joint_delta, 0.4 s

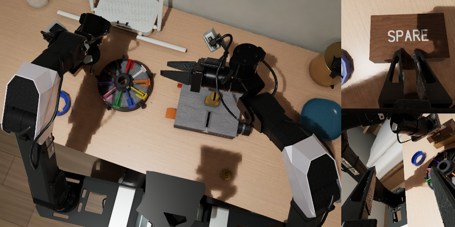R joints 37 117 -90 -17 52 34, 353 79 258, 0 100 -9, 65 -7 -76, 64. L joints -6 114 -88 43 34 -65, 403 377 90, 26 51 -82, 89 -46 -1, 15. Camera 99 21 929, 22 5 -98, 21 -98 0

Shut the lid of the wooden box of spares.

R500500500500500500501 L490500546453507490501
